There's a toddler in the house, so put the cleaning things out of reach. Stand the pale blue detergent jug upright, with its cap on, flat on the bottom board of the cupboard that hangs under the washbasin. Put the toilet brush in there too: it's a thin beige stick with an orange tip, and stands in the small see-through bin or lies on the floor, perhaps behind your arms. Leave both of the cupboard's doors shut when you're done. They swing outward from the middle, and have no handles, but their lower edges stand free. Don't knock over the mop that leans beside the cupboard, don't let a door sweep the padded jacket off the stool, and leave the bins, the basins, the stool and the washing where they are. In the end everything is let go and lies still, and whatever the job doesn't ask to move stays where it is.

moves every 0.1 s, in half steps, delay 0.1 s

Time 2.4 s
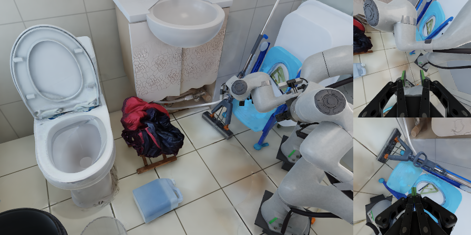C547 R601728513533567567502429570000e685631450 L615668416518576563593467514045e682682314

R449574508519492474500 L605478515494526506500
R447576509518490475500 L604480514491526505500
R445584510518490475500 L605484515490524506500
R441592510518488475500 L607488514487524506500
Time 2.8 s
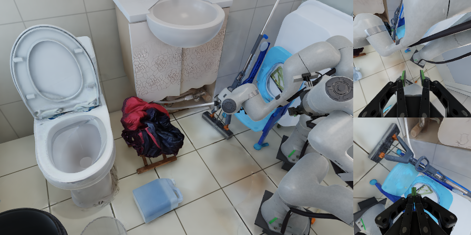C547 R596738514536554576487422561000e668631463 L629666419523579557595469503045e681682314

R441596510518488475500 L607488514484522505500
R440596506519488477500 L607492514482520504500
R441592503519488477500 L606494517478518506500
R440586506519486477500 L605496518475518506500
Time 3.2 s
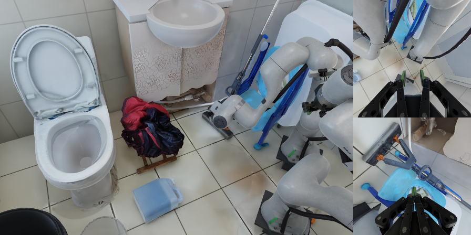C547 R590750516537542583472420553000e648638479 L643667421525584549596474495045e680681313

R453558503516490483500 L577492514482514504500
R454548505517490485500 L575494515479512504500
R453538508518488484500 L581496514477512505500
R448538511522486482500 L597498516473514505500
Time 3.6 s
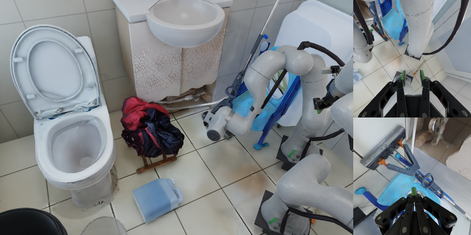C547 R584761517536532588460421546000e632650486 L655668424524589538597478491045e680678314

R458530507518488484500 L579496515477512505500
R455532507517488482500 L581496514475512506500
R451528509518486480500 L586498513475512506500
R445526513520484476500 L598500515472514508500
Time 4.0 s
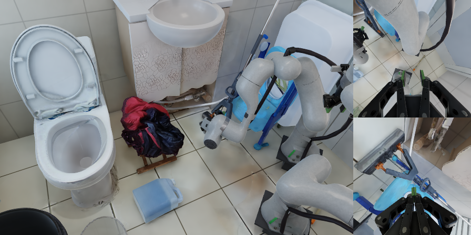C547 R579766518533522592451421537000e623659486 L666670426521594527598482488045e679673317

R454520509516488481500 L580496512477510505500
R453516508517488478500 L581500509478512506500
R449512508519486477500 L582504508478514506500
R442508512522484475500 L593512506476516507500
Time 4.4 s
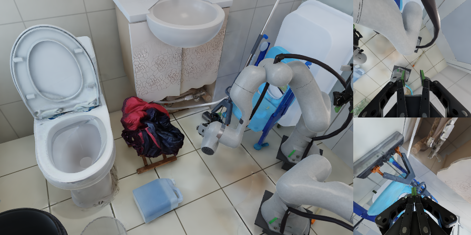C547 R573770520528511595439425527000e616668484 L678672429516598514598487483045e679667322

R439504511523482472500 L597522506478518511500
R437498513523482472500 L598528503481520511500
R439494511523484472500 L593532499484520512500
R439488511523484472500 L589538492490520511500
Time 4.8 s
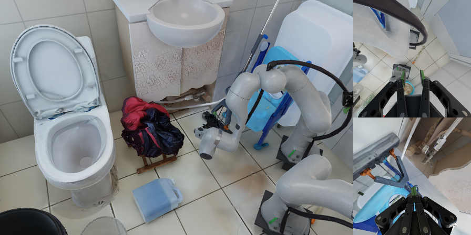C547 R566771522521500598429431516000e612674482 L690677431509599505597492475045e680664325

R439482511523484472500 L584546488493522511500
R437480513523484472500 L582550488496522509500
R438478510524484474500 L575558489502524511500
R438478510524484474500 L570564492504524510500
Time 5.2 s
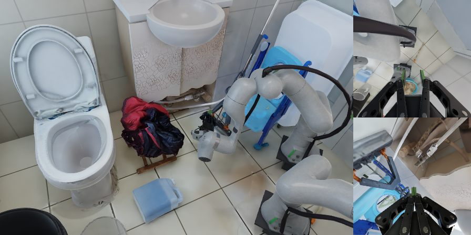C547 R558769525513489599419441504000e609679479 L702686429502600499594498465045e681665326

R440480509524484474500 L565568491506526510500e495524473
R454484505518488480500 L547550492509520506500e496522474
R454484505520488479500 L541556494508518505500
R452480506521486478500 L536564494508518505500
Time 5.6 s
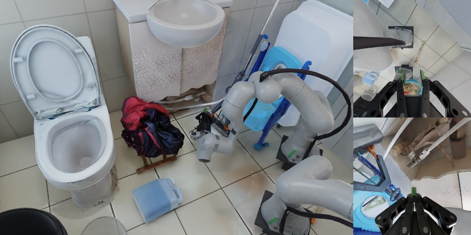C547 R551767527505480598413451494000e608682477 L711695428495600500589505455045e681666324

R444478508522484475500 L539580495506518506500
R455482504519488481500 L527564498508514505500
R455484504518488480500 L522570498506512506500
R450484502520486479500 L521572499506510506500
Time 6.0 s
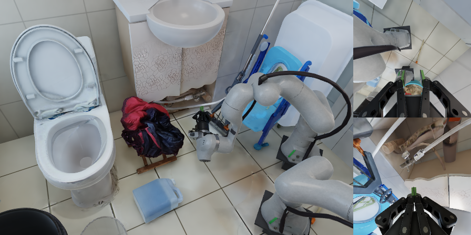C547 R546765529496472596409462485000e607684475 L717705427491600500585508448045e681668322

R443482507520484476500 L523584500506512506500
R454486505516486481500 L517566501508510505500
R452488506515486479500 L513572502508508505500
R448488506517486478500 L511574503505506504500
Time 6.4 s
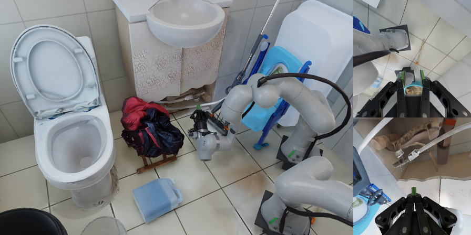C547 R540763530488465593406473478000e606685474 L721716426487599499582511444045e682671321

R443484507519484474500 L514586503503506505500
R454488505515486479500 L508570505504506502500
R453488503515486479500 L507572507505506504500
R450488502517484478500 L506576510505504504500
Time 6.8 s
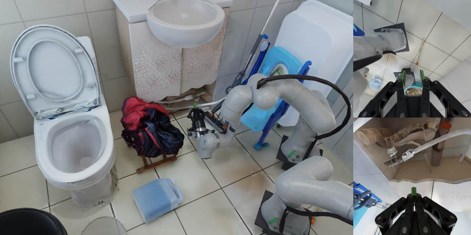C547 R534761532479461589405485471000e606685473 L724727425483599498580512441045e684674321

R444486504519482474500 L512586512503504505500
R455488504515486479500 L507570515505504504500e520538497
R472492501511490487500 L506572517503504505500e523538500
R484496493506492491500 L509574518503504505500
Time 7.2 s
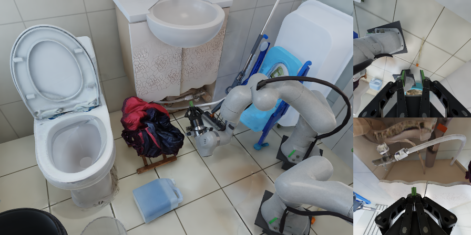C547 R528760534470457585406496465000e606686473 L726739424480598496578514439045e685676321

R487498489503494493500 L514584515500504504500
R489498490504494495500 L509568515
R490498492504494495500 L510572517503502505500
R492498495502494496500 L513574518503504505500
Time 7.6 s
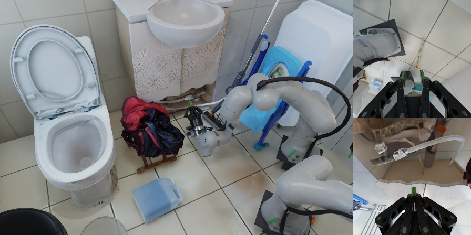C547 R527759533468456584407499464000e606686472 L728751423477597494577515438045e688679322

R496498498 L518584517501504506500
L516566518503504505500
L518568522504504507500
L521572522504506507500
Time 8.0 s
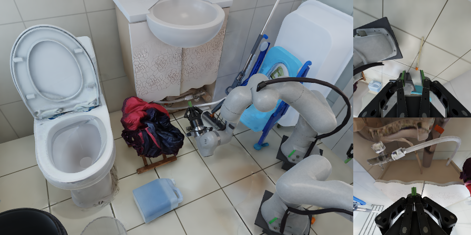C547 R526760533466456583407500462000e606686472 L730762422474596492576515436045e691682324

R500496500 L524584520502506508500
R500496500 L520568521501506506500e532546518
R500496500 L521572522501504506500e533548520
R500496500 L521574522501504506500
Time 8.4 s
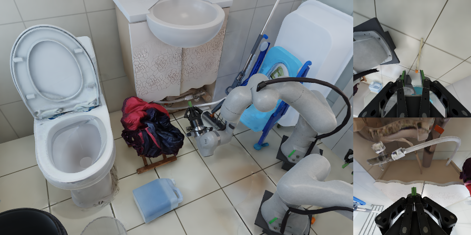C547 R526760533466456583407500462000e606686472 L732773422471595491573517434045e695686326

R502496499 L526584519501504506500
L521568520503504505500
L521574520501504506500
L522578521502504508500
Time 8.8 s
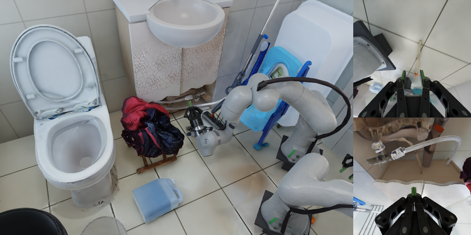C547 R526759533466456583407500462000e606685472 L735784422468594489571517432045e698689330

L524586520502504508500
L522574521503502505500
L521568522503502505500
L518556522503502505500
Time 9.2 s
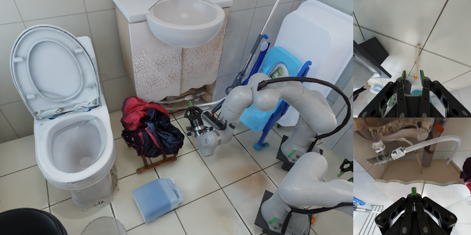C547 R526759532466456583408500462000e606685472 L737796422464593488569518430045e702695334

L519550519
L518544517
L516538518504500502500
L513532518e510524517
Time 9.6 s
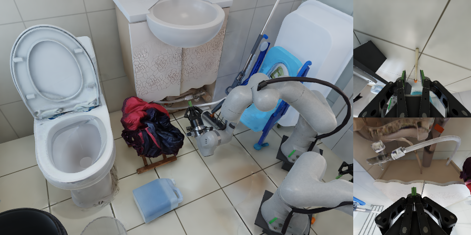C547 R526759532466456583408500462000e606685472 L738802422462592488568518429045e704699336

L513528518e510520517
L512526516504498502500
L509524515
L509522515
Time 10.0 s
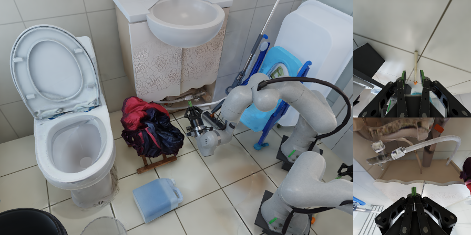C547 R526759532466456583408500462000e606685472 L740806422462591487567518429045e705700338

L508518516
L506512517
L504510518505500501500
L504506518505500501500
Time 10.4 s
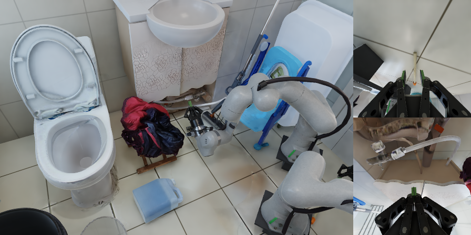C547 R526759532466457583408500462000e606685472 L740808422461591487568518429045e706701339

L504506518505500501500
L502506515
L503504512
L502502508
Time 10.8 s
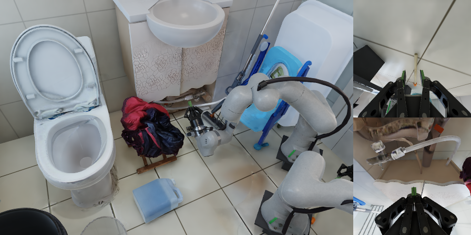C547 R526759532466457583408500462000e606685472 L740809424461591488567520429045e706702339

L504498502
L503496501
L501496497
L500496496
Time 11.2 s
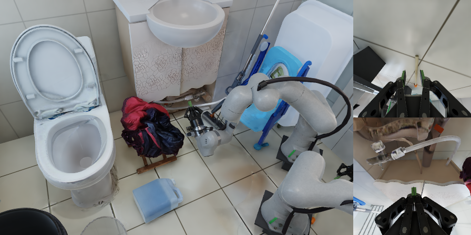C547 R526759532466457583408500462000e606685472 L741809425461591489567521429045e706704339

L499498494
L497498495
L497498495
L497498495
L497498495
R483498527505502501500 L494526490490500492494
R467494550509502504500 L493554488481500484494
R467494553509502504500 L488554491482500485494
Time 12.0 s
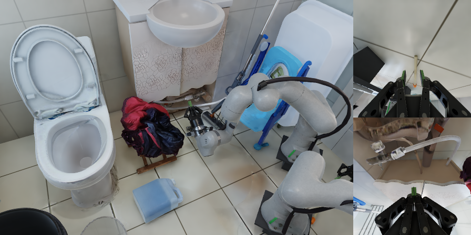C547 R526759533466456583407500462000e606685472 L742810424463592487568518429042e706704340

R452498567512500504500 L484560500483502484500
R441502571515498502500 L489560505485502483500
R446506557514496501500 L493546504489502486500
R445504555513496499500 L493538504494504490500
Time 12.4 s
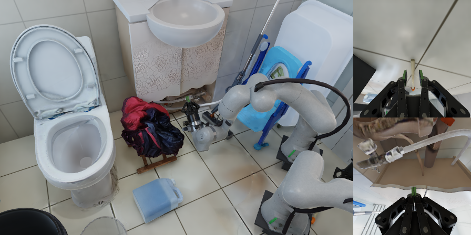C547 R522756542469452582407497464000e605689474 L740818422469593479570507429039e707705342

R448502548512498497500 L496530505497504495500
R449498543511498495500 L499524503e503492512
R453492538509498495500 L499526503e503492512
R459490532507498496500 L502526503
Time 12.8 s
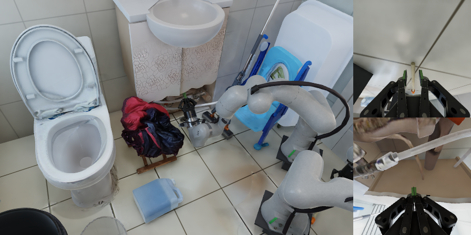C547 R517756550470449581407497464000e604693477 L739822422471593477570504429039e708706344

R462490526506496494500 L502524503
R468492520506496494500 L505520504
R472490512507496493500 L508514505
R476488507507496493500 L509512504
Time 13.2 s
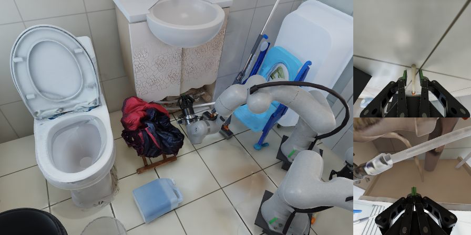C547 R515753553471448581407496464000e604694478 L738824422470593477570505429039e708706344

R477486505507496493500 L509510504
R479482504505498492500 L509510504
R480482503505498492500 L508508502
R480484503505498492500 L505504501
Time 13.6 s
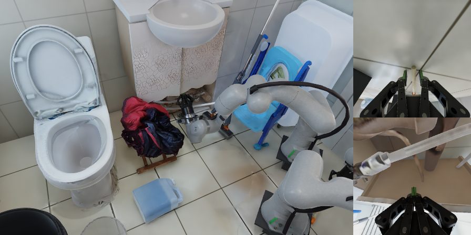C547 R514752554471448580407496464000e604694479 L739825423471593478569505428039e708706345

R482486502505496492500 L504498500e502484511
R482490502505496492500 L503496498e501482506
R482492502505496492500 L501496495
R482494502505496492500 L499496494
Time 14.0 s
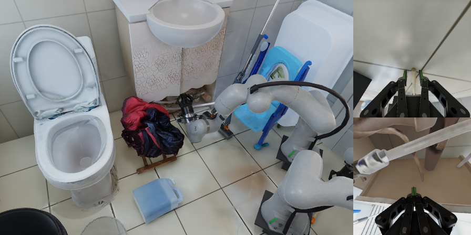C547 R514751554471447580407496464000e605694479 L740826424472593477569503428039e709706346

R482494502505496492500 L497496495
R487494501503498493500 L493494497
R491494501 L491494501
R495496499 L492496502
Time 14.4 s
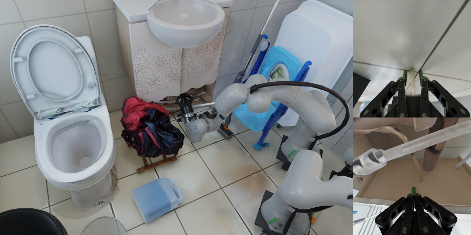C547 R512751555469447579407500463000e605693479 L740826423472593477569502427039e709705347

R496498498 L494496501
L496498500
hold
hold
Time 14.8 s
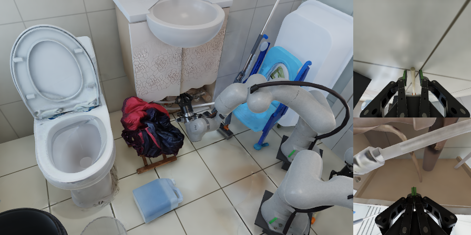C547 R512750555468447579407500463000e605693479 L740826423472593477568503427039e709704347

hold
R505500485503500501500 L497498499500498500460
R512498474507500503500 L497498499500498500460
R521496461509500504500 L499498498500498500462
R530494453512500504500 L500500500502498499479
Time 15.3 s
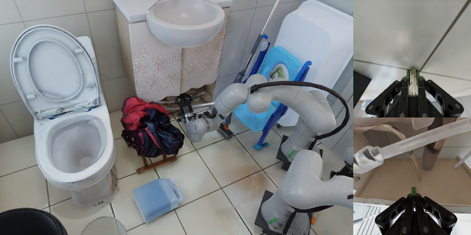C547 R511750553468447578407500462000e605693478 L739825423472593477569503427017e709704347

R540496447515500505500 L502500499502500499486
R547496443516502507500 L502500499500500500486
R552494440515502509500 L508472505500500500486
R557494440513502511500 L512442509
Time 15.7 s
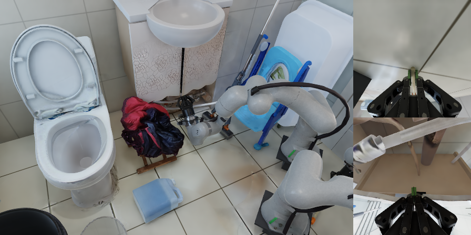C547 R514749546467442574408503462000e604693475 L739825423472593477569503428013e709704347

R550496455509502511500 L511440510
R556498457505502509500 L511422507502498499490
R559498459504502510500 L505410501501496497490
R558498465502502508500 L499420498501496497490
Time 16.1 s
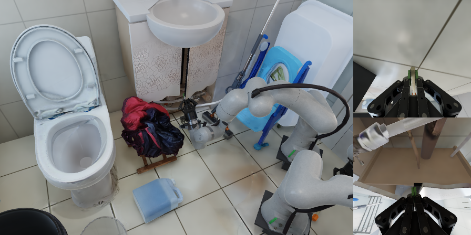C547 R518748539468437571408503461000e604693472 L742818426473594478569503428013e708700347

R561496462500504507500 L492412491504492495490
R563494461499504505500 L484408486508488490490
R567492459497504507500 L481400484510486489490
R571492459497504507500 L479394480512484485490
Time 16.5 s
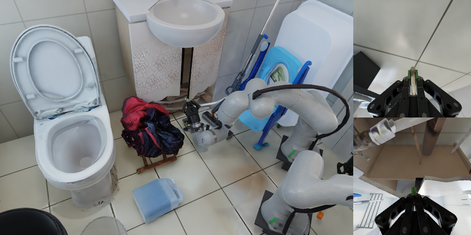C547 R523749534469435570408503461000e604693469 L742806427478595480573502432013e706692344

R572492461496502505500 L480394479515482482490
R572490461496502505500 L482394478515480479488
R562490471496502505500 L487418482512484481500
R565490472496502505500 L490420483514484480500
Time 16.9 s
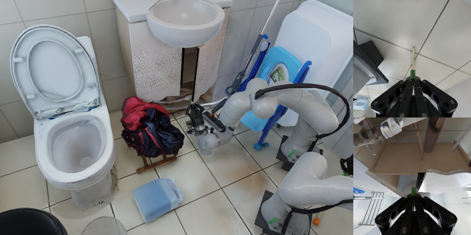C547 R530749528469436570408503461000e605690466 L738789424487598485580501439000e699683335

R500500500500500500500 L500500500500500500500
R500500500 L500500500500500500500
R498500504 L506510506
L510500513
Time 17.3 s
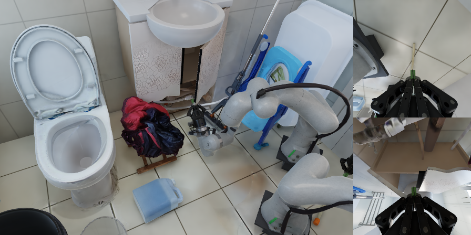C547 R531749527468436570408503461000e605689466 L736787422489598485581500442000e695679331

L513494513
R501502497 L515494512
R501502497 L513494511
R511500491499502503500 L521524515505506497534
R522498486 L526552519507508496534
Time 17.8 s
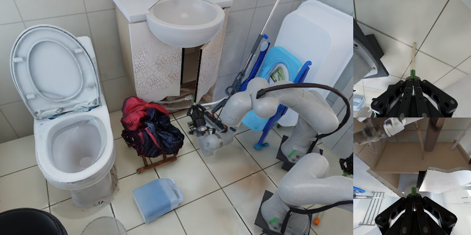C547 R530749527468436570408503461000e605689465 L736788422489598485581500442001e696680332

R527498486499504505500 L526566519509510495532
R543496483499504505500 L527586521510510494519
R556494480499504505500 L526596527512512493506
R557494479499504505500 L524588528510510494500
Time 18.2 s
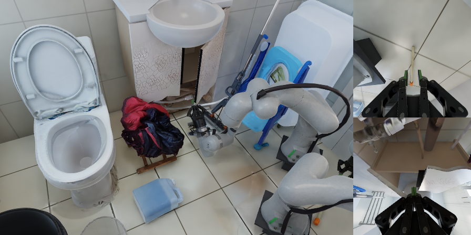C547 R531749526469436570408503461000e605689464 L738795423491599487580500440033e697682333

R569494474 L523592530510512494500
R575490473496500505500 L527596533512512493500
R573488474496500505500 L528586530512510493500
R584486472496498505500 L527586528510510494500
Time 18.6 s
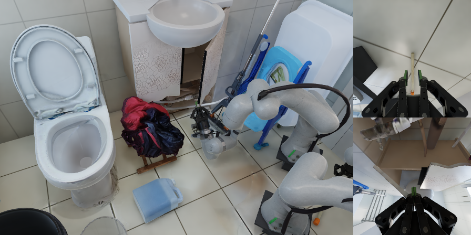C547 R537750523469435570408503461000e605688463 L740808425493599491577500437033e700689333

R595484468496496505500 L526586527510510494500
R607484468498494504500 L522570524509508495500
R612482469498494504500 L517556520507506496500
R614482472497492502500 L513544518505506497500
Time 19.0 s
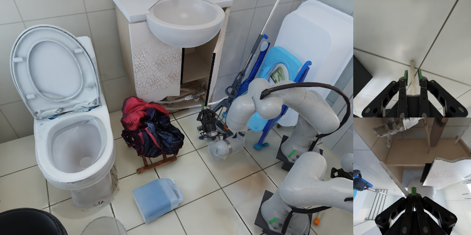C547 R547750519468435569409502459000e606686461 L741818426494600494576501435033e702696334

R615480477497492502500 L515536517502504496500
R616478483497492502500 L514534515502504496500
R615478486498492504500 L514534515
R612476492498490504500 L513528513502504496500
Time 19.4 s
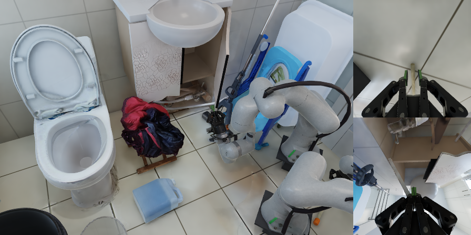C547 R563751516465436568411502455000e607683459 L741822427494600494575501434033e703699335

R610476496498490504500 L513524513502504496500
R582476497498492504500 L513518513502504496500
R576476498498494504500 L513516513504504495500
R568476500498496504500 L512514512504502495500
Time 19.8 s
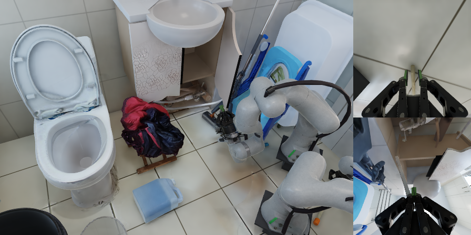C547 R574751517462436566412503452000e608682459 L741824427493600494575501434033e704700335

R568476500498496504500 L512514512502502496500
R556476499498496504500 L508514509
R551476499499498505500 L505510509
R547476500499498505500 L503506505
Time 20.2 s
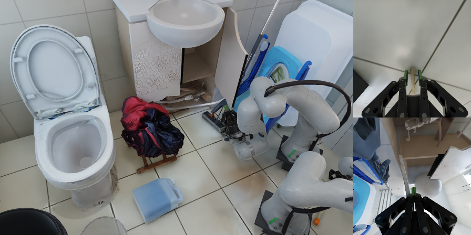C547 R580751518460436565414503450000e608682459 L743825428495600495575501433033e704702335

R545476501497498507500
R542478500
R542478500 L500496496
R540478501 L500494496
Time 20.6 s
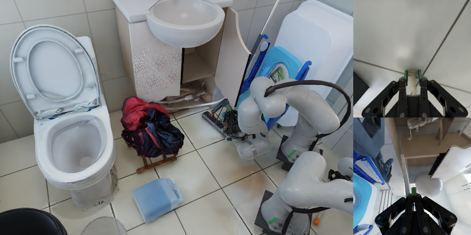C547 R583750518459436565414502449000e608682459 L743826429495600497574502433033e704704335

R542478503 L500494496
R538478500 L500494496
R533480501 L501494495
R528480499 L501494495
